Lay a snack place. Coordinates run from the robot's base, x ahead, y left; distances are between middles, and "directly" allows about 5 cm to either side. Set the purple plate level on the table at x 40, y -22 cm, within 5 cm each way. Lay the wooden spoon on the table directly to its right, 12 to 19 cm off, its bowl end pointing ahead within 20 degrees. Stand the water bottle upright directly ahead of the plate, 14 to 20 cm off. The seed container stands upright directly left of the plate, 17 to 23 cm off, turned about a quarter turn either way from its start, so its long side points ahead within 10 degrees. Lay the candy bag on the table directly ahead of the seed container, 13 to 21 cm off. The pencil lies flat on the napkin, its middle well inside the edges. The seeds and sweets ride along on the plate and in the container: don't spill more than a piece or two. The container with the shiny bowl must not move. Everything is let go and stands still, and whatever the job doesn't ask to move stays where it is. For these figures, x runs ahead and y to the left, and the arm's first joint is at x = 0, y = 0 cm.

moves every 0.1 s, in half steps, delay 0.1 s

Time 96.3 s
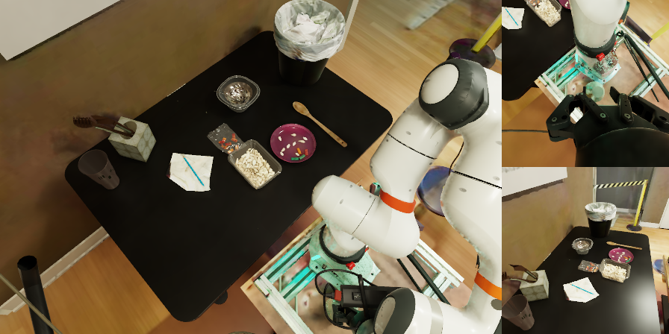C563 R568731265503589546600500494061e603617336

R500502500
hold
hold
R500502500
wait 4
R502500500500502500460
R502500500500502500460
R500500500500500500460
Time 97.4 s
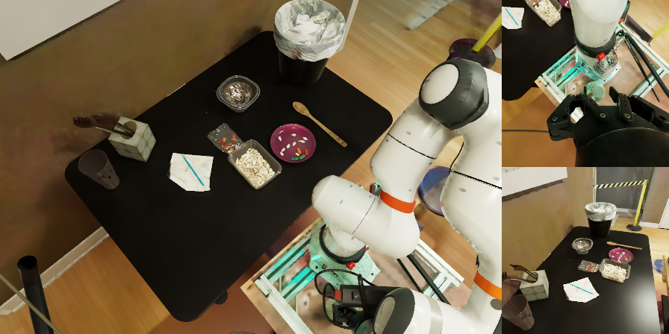C563 R568732265503589546600500494048e603617336

R500500500500500500465
R500500500500500500475
R500500500500500500484
R500500500500500500486
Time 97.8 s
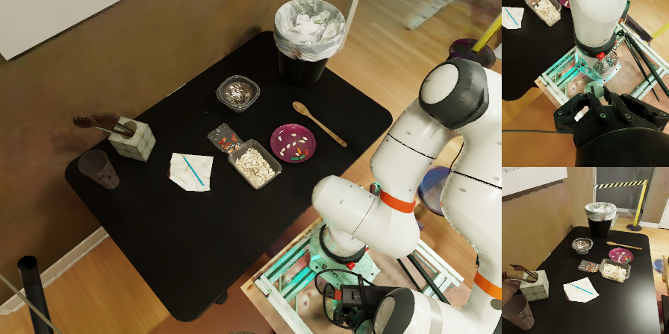C563 R568731265503589545600500494027e603618336

R500500500500500500486
R500500500500500500486
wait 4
R500494498
R500488498
R500470494
R500452490
R500424486
R500402484
R496396486
R494400488
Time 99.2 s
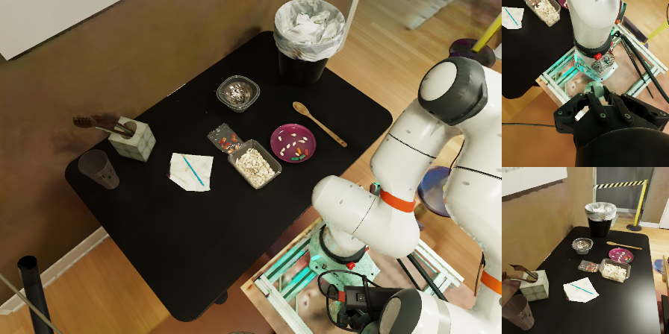C563 R569723262504590544600499494027e604619338

R490418494
R490436498
R488454504506500502490
R486464506506500502490
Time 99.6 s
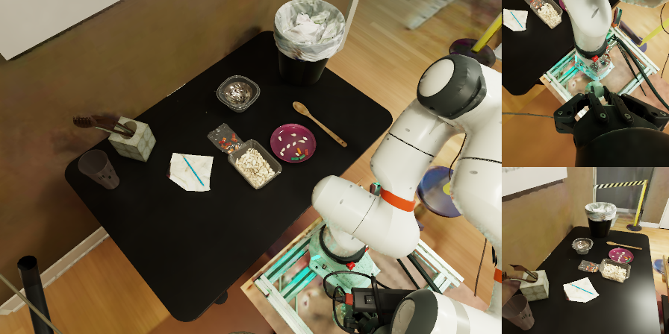C563 R570716260503590543600499494027e604620340

R486470508506502502490
R486472508506502502490
R486472508506502502490
R486472506506502502490
R486472506506502502490
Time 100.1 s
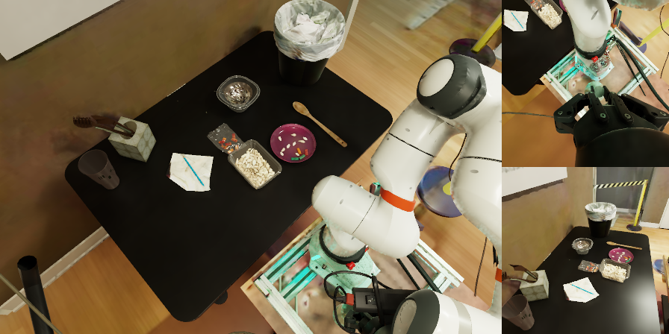C563 R570716261503590544600499494027e604620340

R488476504
R490480504
R492482504
R492482504
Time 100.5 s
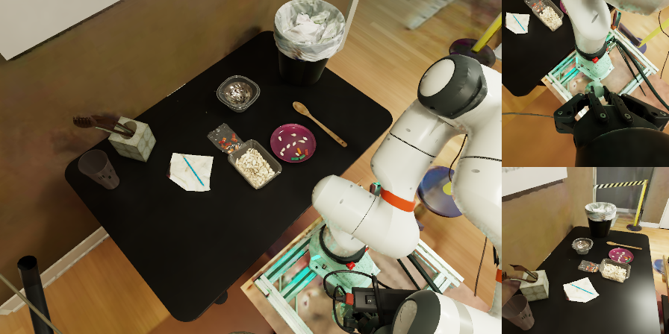C563 R569715261503590544600499494027e605620340

R492482504
R494484502
R496490500
R498496500
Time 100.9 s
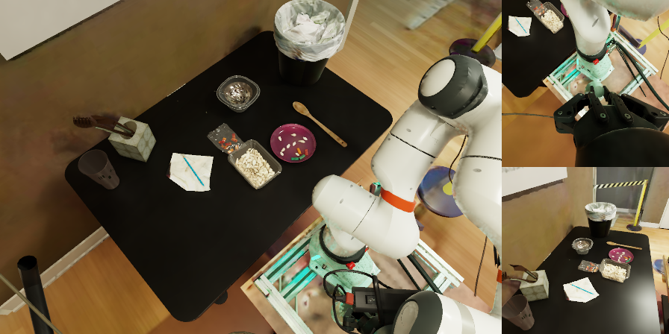C563 R568713261503589545600500493027e605620339

hold
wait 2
R492502500500502500490
R484502500500504500490
R460502498500514498490
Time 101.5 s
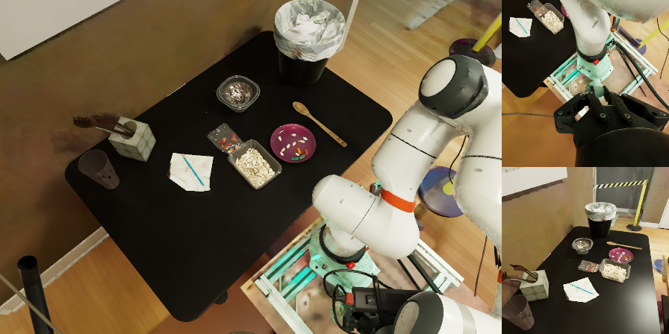C563 R568712261503589545600501492027e605620338

R440502498500522498490
R410502495500534498490
R388504491500542498490
R362506485500554496490
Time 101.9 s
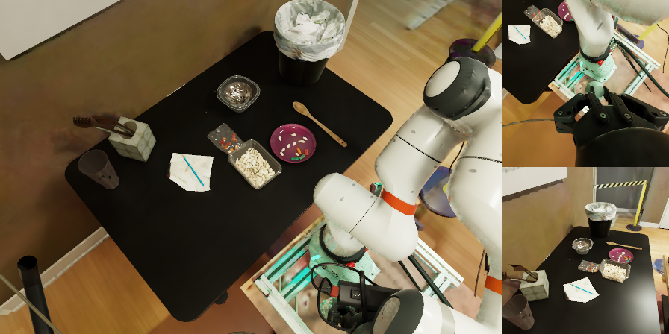C563 R557711263509589545598501478027e606618333

R342506481500562496490
R336508493500570496490
R334510503500572496490
R344512527500572496490
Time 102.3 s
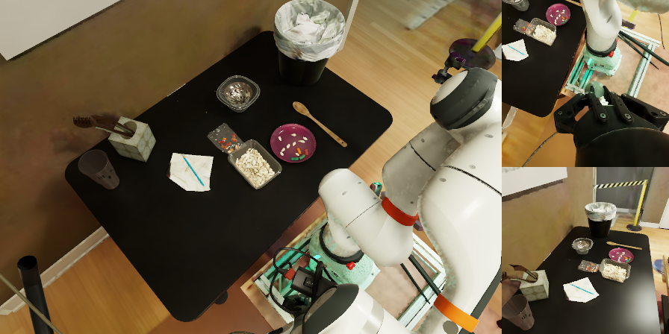C563 R533710265523589538585501448027e600612319

R354512545500572496490
R368512571500572496490
R379512591500572498490
R391512613500570500490
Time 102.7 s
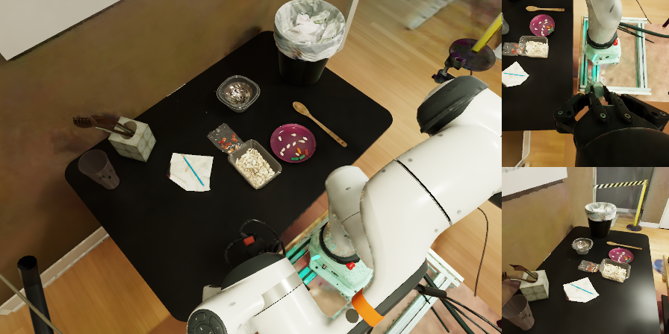C563 R512710277537589527560500420027e588607310

R399514627500568500490
R413514634500566502490
R421516638500566502490
R435518640500562500490
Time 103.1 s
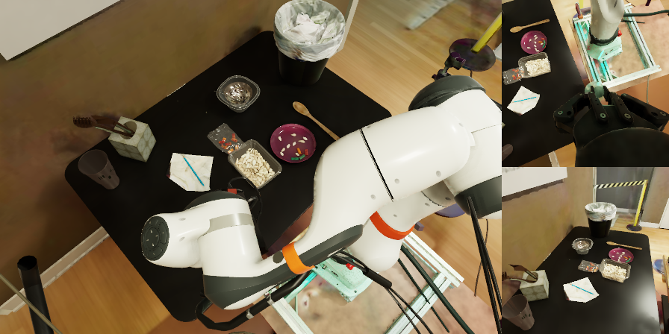C563 R500709300544589512528499404027e581606308

R443518642500560500490
R457520644502556500490
R465522644502552500490
R479522646502550500490
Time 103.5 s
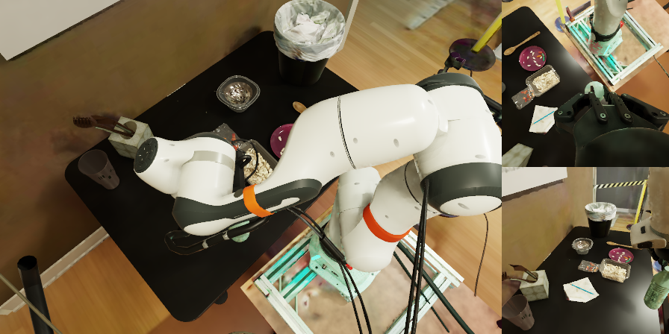C563 R495710325546589498498499400027e575605310

R487524648502548500490
R493524652502546500490
R495524654502544500490
R495524656502544500490
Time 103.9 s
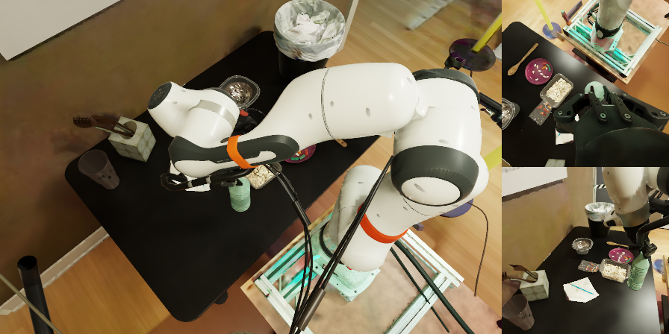C563 R497711349544589487473500404027e569605313

R493524658500542500490
R491526660500540500490
R491526662500540500490
R489530658500538500490
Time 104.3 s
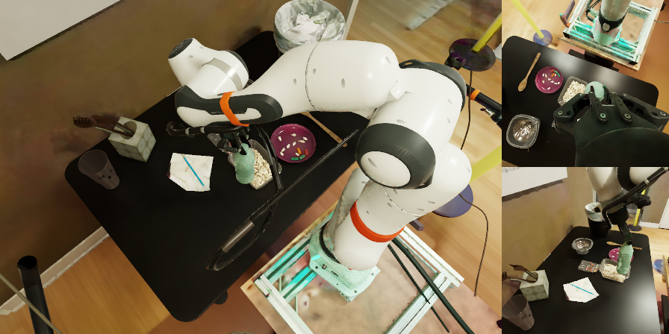C563 R500711374540589478450501413027e560606319

R489530652498536502490
R487534644496534502490
R489534638496532502490
R493536632494530502490
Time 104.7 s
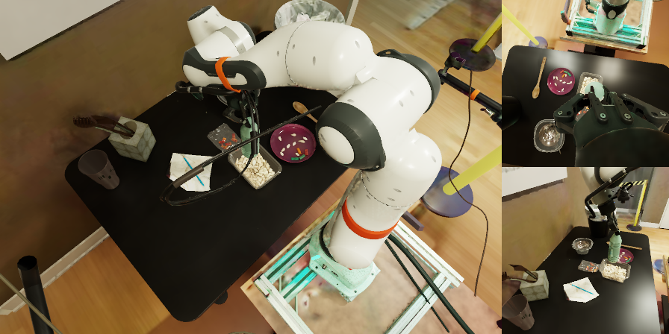C563 R504713398535590472434502425027e550609328

R497536626494528502490
R501536620494524500490
R503538616494522500490
R505538610494518500490
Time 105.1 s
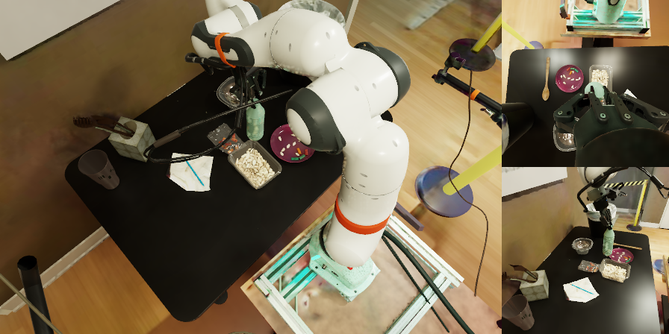C563 R509716417530590467424502436027e542616339

R507540608494516502490
R507542606494516502490
R509544606494516502490
R505548598496514502490
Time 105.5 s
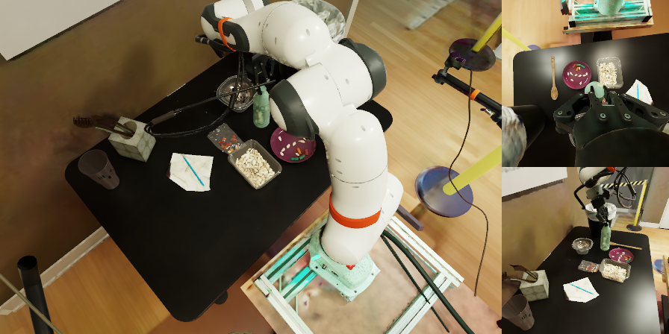C563 R515719433527589464417502444027e537623349

R503552592496512502490
R496560578496508504490
R490564566496504504490
R486572550496502504490
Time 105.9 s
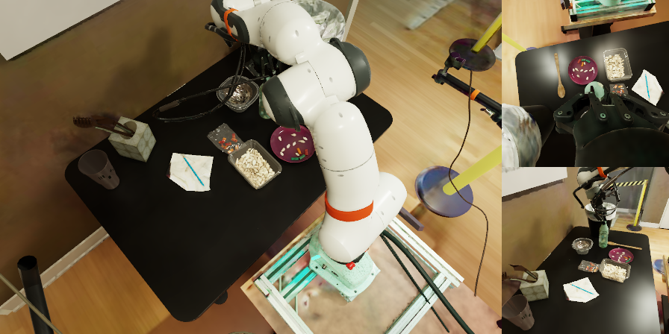C563 R520724445524589462414502450027e534632359

R482576538
R480578526
R478576522496498504490
R476572518498498506490
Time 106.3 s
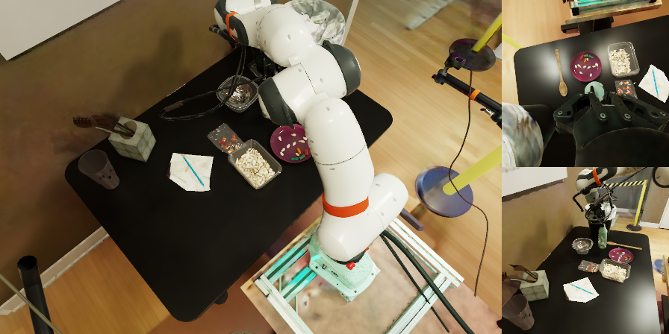C563 R521732450525588461413503451027e533639365

R476568518498498506490
R476560516500498508490
R478556516500498508490
R478550514502498508490
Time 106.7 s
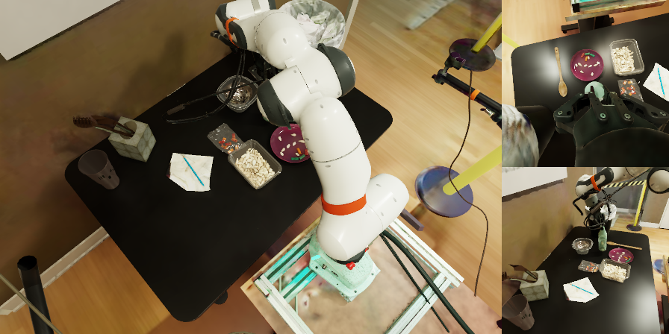C563 R522738452526588460413503451027e532643368

R478548512502498508490
R476544508502498508490
R474540506500498508490
R474536504500498508490
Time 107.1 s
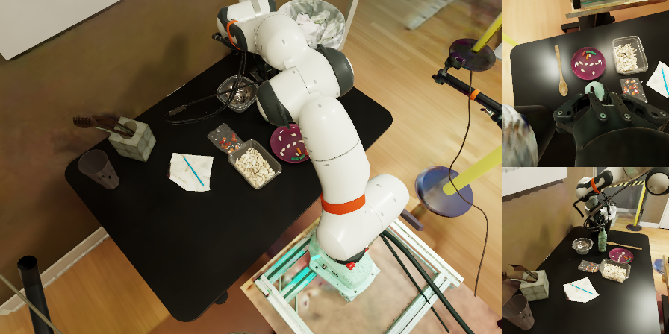C563 R523740453526588460413503451027e532644369

R472532504500498508490
R472530504500498508490
R472528504500498508490
R474528502500498508490
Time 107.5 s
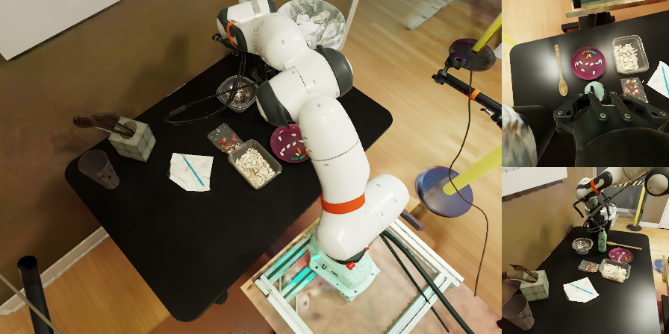C563 R523741453526588460413503450027e532645369

R474528502500498508490
R474528502500498508490
R474528502500498508490
R474528502500498508490
R474528502500498508490
R478526502500498506490
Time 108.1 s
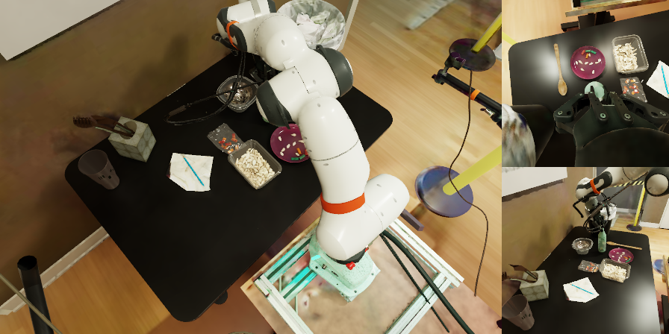C563 R521742453524588460413501450027e532645369

R486518502
R492510502
R496506502
R496506500
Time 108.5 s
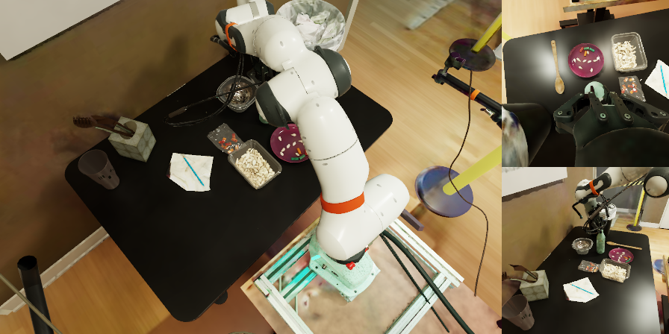C563 R520743453524589460414500449027e532646370

R496506500
R496506500
R496506500
R496506500
R496506500
R496506500
R496506500
R496506500
R498508500
R498508500
R498510500
R498510500
R498510500500500502540
R498510500500500502540
R498510500500500502539
R504504498500500498529
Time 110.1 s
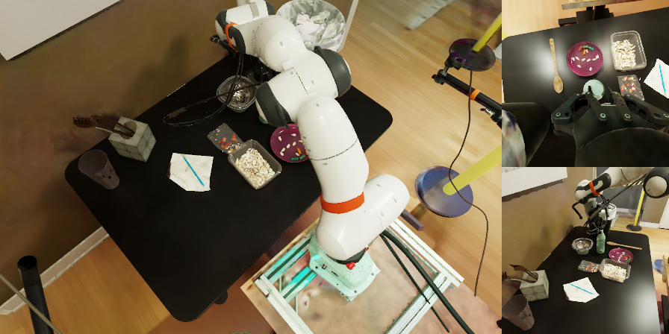C563 R519745453522589460414499450047e531647370

R508498498500500498520
R508494498500500498510
R508494498
R508494498
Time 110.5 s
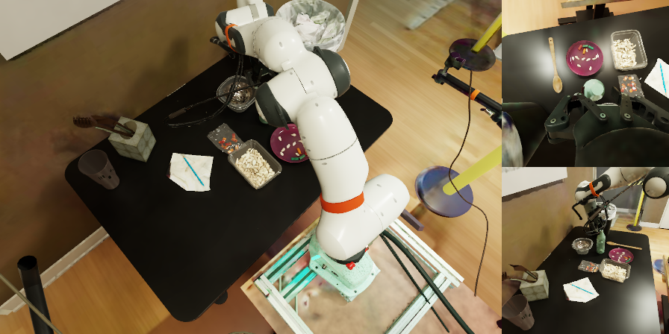C563 R519746453522589460414499450067e531647370

R508492498
R508494498
R506494498
R506492498
R506494498
R504484502
R502474506
R496446514
R492420518
R496394508
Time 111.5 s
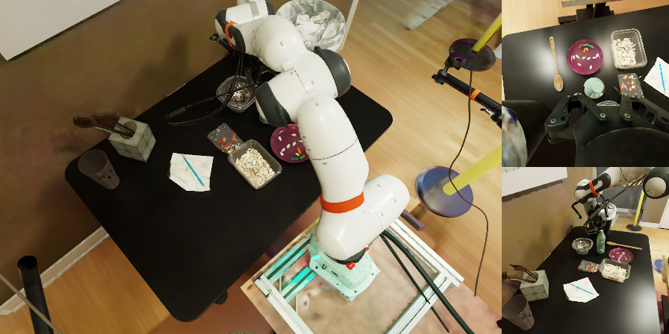C563 R518742455522590461414499449067e532647370

R500380498
R508372480
R516364462498502494500
R522372456498502494500
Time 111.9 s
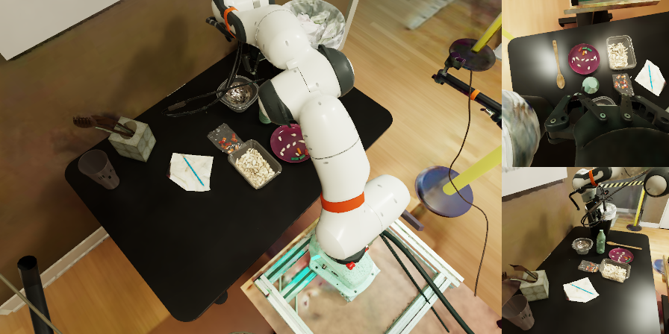C563 R516727456520590461414497449067e534645370

R526382452498502492500
R526410456498502492500
R524436458498502490500
R524462464496502490500
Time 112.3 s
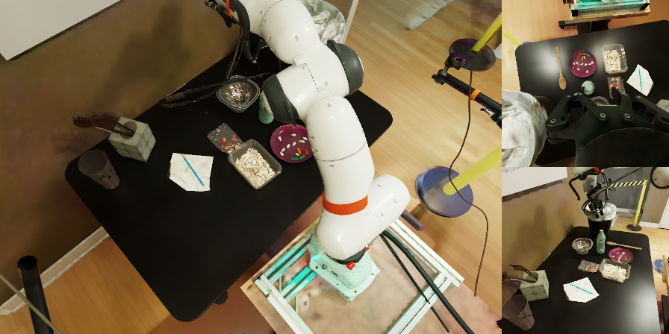C563 R516713454519591462414497449067e536639367

R522478466496502488500
R522486470496502490500
R522486472496502490500
R520484474498502490500
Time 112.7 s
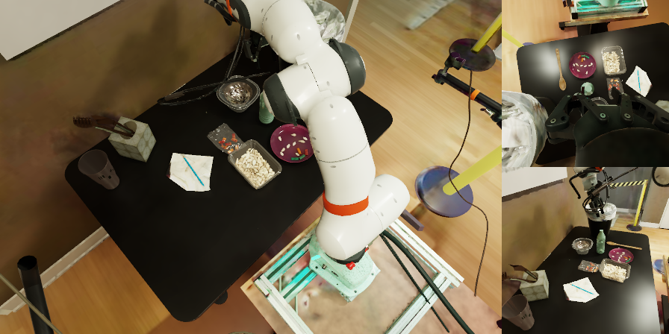C563 R517712453519590461414497449067e536638366

R520482476498502490500
R520482476498502490500
R520482476498502490500
R520482476498502490500
R520482476498502490500
R516484478498502492500
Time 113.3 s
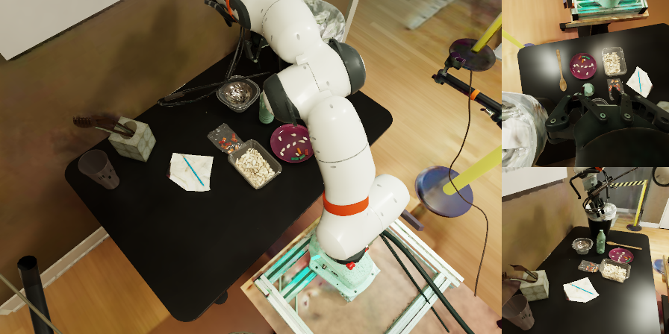C563 R518711452521590461414498449067e536637365

R510486482
R506492490
R504496494
R504500496
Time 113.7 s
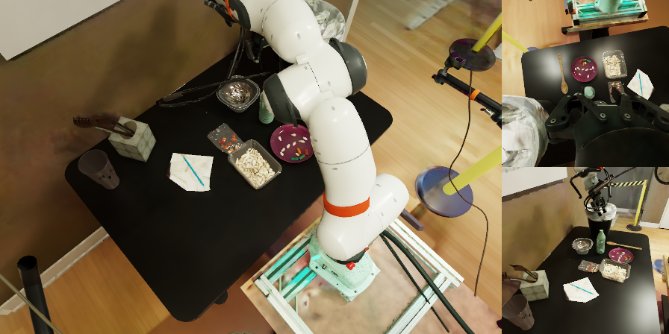C563 R519710450523589461414499449067e536636364

hold
hold
hold
hold
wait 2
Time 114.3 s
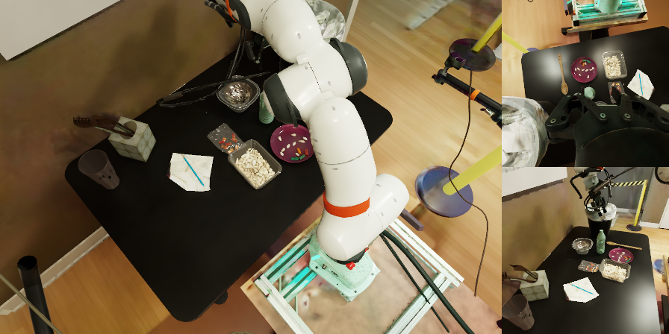C563 R519710450523589460414500449067e536636364

hold
hold
hold
hold
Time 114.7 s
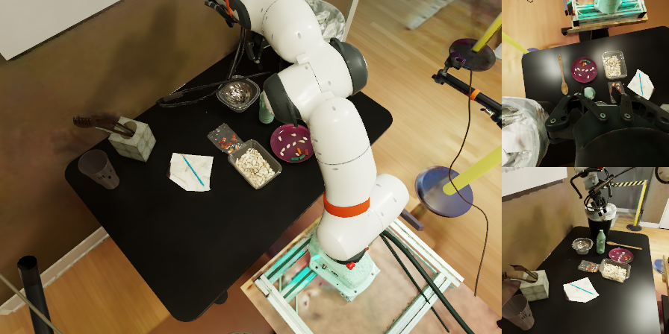C563 R519710449523589460414500449067e536636364

hold
hold
hold
hold
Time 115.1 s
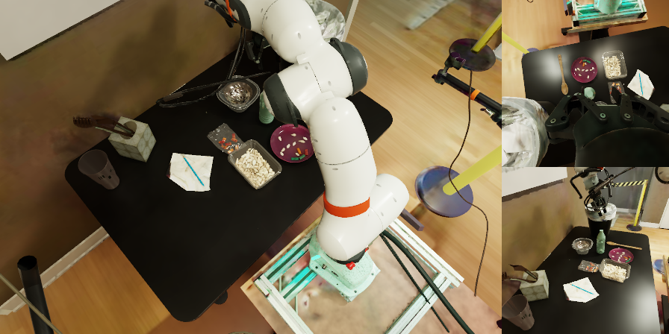C563 R519710449523589460414500449067e536636364

hold
hold
hold
hold
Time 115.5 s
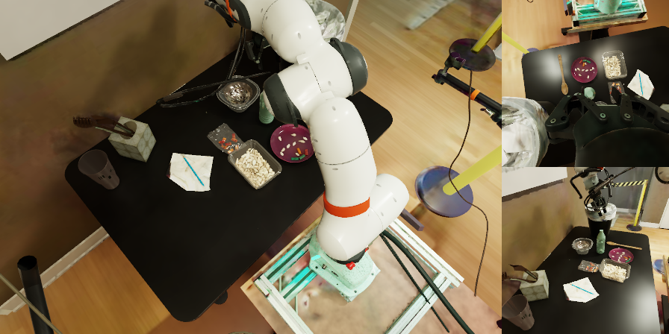C563 R519710449523589460414500449067e536636364

done
